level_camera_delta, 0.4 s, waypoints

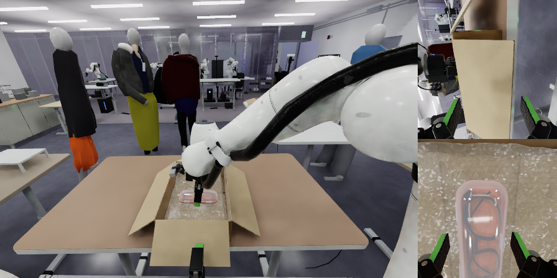R -56 524 539, -13 99 0, 2 0 100, 85. L -33 487 270, 1 34 94, -1 94 -34, 84. Camera 552, -1 42 91, 100 2 0

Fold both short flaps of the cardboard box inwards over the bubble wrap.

R501492501500500500501
